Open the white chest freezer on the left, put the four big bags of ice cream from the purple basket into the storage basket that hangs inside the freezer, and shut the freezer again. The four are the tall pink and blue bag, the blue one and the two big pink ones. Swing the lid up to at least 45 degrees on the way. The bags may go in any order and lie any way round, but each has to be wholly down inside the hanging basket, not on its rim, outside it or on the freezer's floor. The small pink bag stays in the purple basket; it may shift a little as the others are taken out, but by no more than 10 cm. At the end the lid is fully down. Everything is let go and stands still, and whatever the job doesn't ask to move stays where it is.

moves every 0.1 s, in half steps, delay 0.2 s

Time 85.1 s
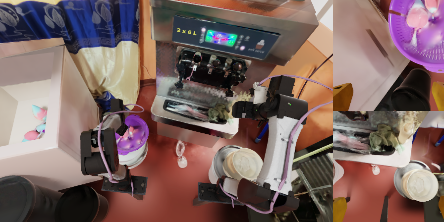C558 R590649343506587548600499490094 L434717358462588528580547463085

L518560522505504507500
L524578520503506506500
L517562514501504506500
L510562519503504506500
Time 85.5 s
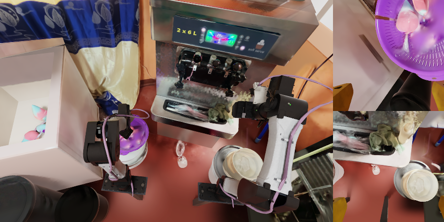C558 R590649343506587548600499490094 L438726359463588529578547459085

L506564527505504507500
L508582525503508508500
L507566517501506508500
L498562522503508508500
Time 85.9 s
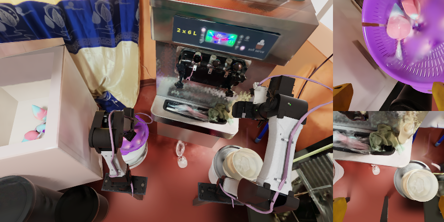C558 R590649343506587548600499490094 L442739361464588530576546454085

L491560531505510507500
L487570531503510506500
L489564531501510506500
L487548537506508505500
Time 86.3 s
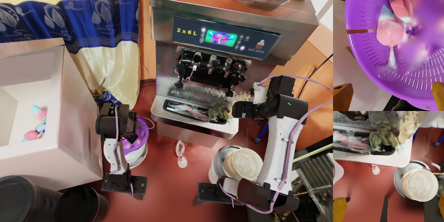C558 R590649343506587548600499490094 L443750362464588530573546449085

L486536541508508505500
L485532531506506503500
L488532523502506502500
L489528515
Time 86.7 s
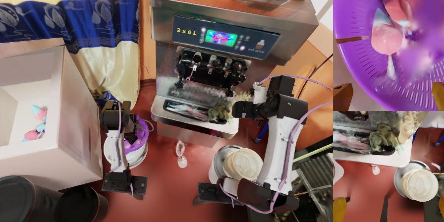C558 R590649343506587548600499490094 L442758365464588531570548446085

L491528513
L491526511500504502500
L491528509
L491528507
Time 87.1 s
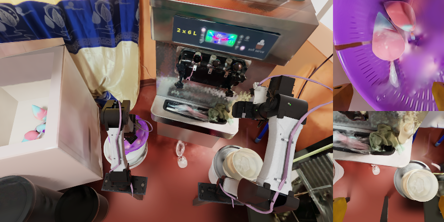C558 R590649343506587548600499490094 L440761368465587533568548445085

L491524505
L494518503
L494512501
L496512502
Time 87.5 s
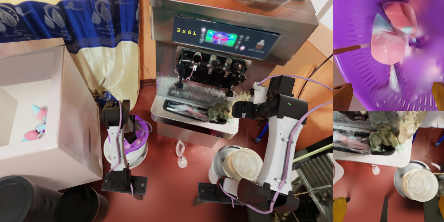C558 R590649343506587548600499490094 L440764369465587534567549444085

L496512500
L496512500
L496510498
L496508498
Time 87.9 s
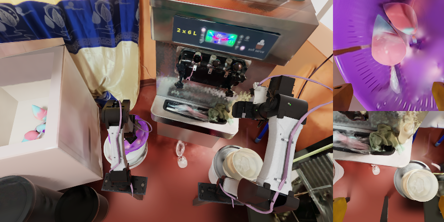C558 R590649343506587548600499490094 L440764369465587534567549444085

L498504500
hold
hold
hold
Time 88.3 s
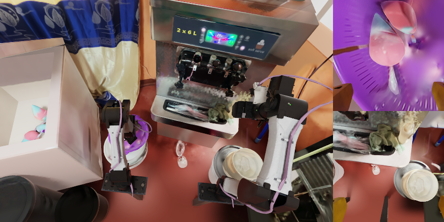C558 R590649343506587548600499490094 L439765369465587533567548444085

hold
L487522513502496500500
L476544526504490496500
L469562535504488496500
L469566535505488494500
L475562534507492495500
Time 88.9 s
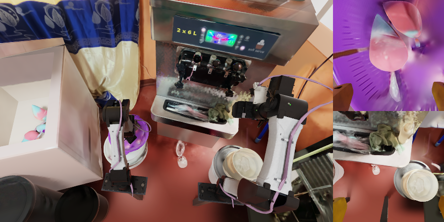C558 R590649343506587548600499490094 L438768371464587533568549445085

L479560532507496495500
L484550525504498496500
L488540521
L492530517
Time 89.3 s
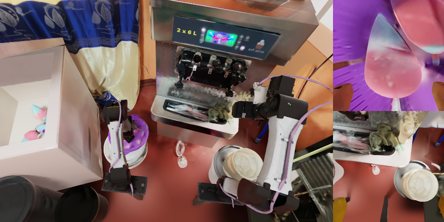C558 R590649343506587548600499490094 L432781376463587532572549450085

L493528515
L497520508
L500512502
L505512494
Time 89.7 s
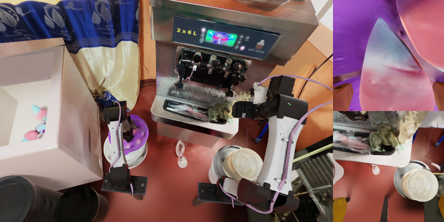C558 R590649343506587548600499490094 L429786380462586533572550451085

L505512490
L505512490
L505512490
L505512490496502496460
L505512490496502496460
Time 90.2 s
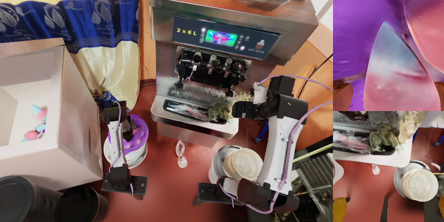C558 R590649343506587548600499490094 L429786380462586534571551451085

L503506492498500498460
L501504494498500498460
L501502494498500498460
L501502494498500500460
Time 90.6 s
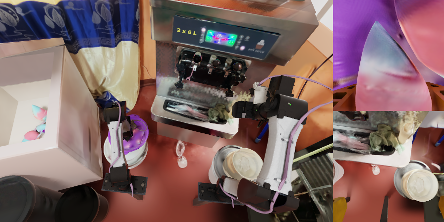C558 R590649343506587548600499490094 L430787380464587534572549451061

L505482490
L509462487
L514434481
L517406489
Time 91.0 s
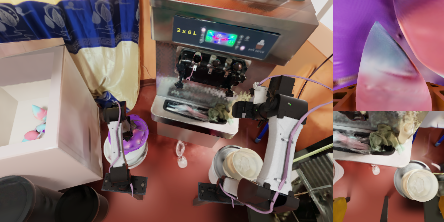C558 R590649343506587548600499490094 L430787379464587534572549450061

L515364509508496501490
L512334525516494499490
L500322524520488498490
L487326511521482494490
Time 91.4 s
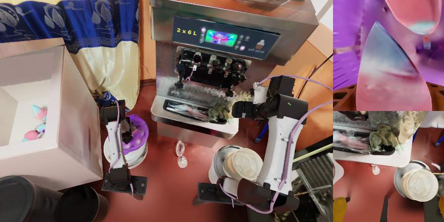C558 R590649343506587548600499490094 L432777371466590528573544448061

L478336498519476492490
L469342487517474487490
L467344483517472487490
L470344481517472485490
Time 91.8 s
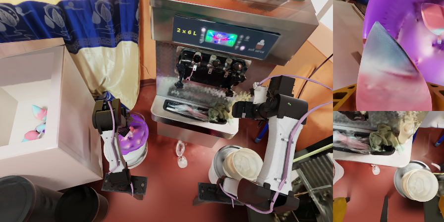C558 R590649343506587548600499490094 L431755374466587534576547456061

L474346478515474485490
L474346478515474485490
L473340484517474485490
L471334489519474486490
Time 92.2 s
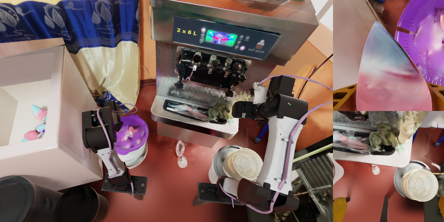C558 R590649343506587548600499490094 L423730371466587536585545473061

L473336488519474486490
L475342484517474487490
L491388485513482491490
L503430488509490495490
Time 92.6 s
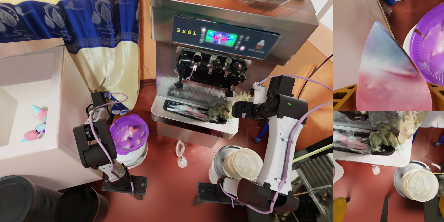C558 R590649343506587548600499490094 L417708370466586538591541488061

L511462491506496497490
L508468499508498499490
L501462506512498501490
L499460510514498503490
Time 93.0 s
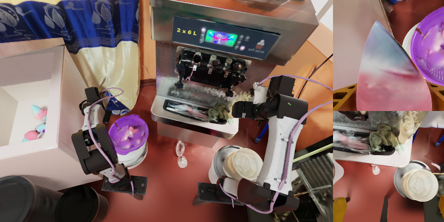C558 R590649343506587548600499490094 L416701367468588536593537493061

L499460510514498505490
L497464510512498505490
L497478510508500503490
L497490508
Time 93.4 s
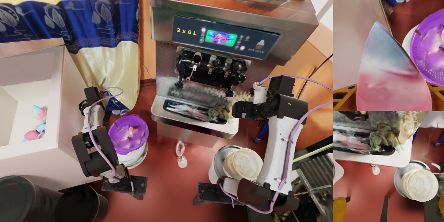C558 R590649343506587548600499490094 L416699367468587537593537494061

L500500504
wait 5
L484462497504492496490
L471424491509486495490
L445394481513478489490
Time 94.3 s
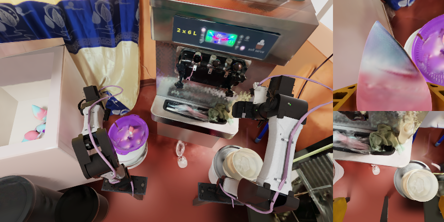C558 R590649343506587548600499490094 L416696368467585540593538496060

L429390463515472485490
L428422451510474483490
L434456450506478480490
L444478457504484480490
